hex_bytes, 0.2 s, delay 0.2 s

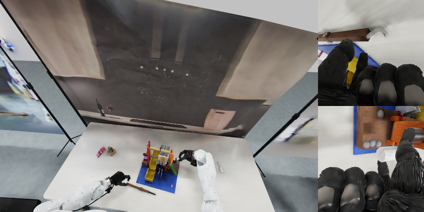R 181 1149 542, -89 42 -18, -20 -72 -67, 30, tips -7 -120 184, -10 -167 183, -4 -125 121, 9 -127 111, 20 -126 101. L -225 1232 396, 76 58 -29, 28 10 95, 19, tips 5 125 184, -1 163 182, 1 125 124, 13 124 111, 23 124 101. Camera 1274, 1 71 71, 100 -1 0

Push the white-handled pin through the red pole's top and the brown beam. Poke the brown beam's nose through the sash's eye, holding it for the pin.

7F8808784800800800A3E800800800800800800800800800800800800800800800800800800800800800C41800800800800800800800800800800800800800800800
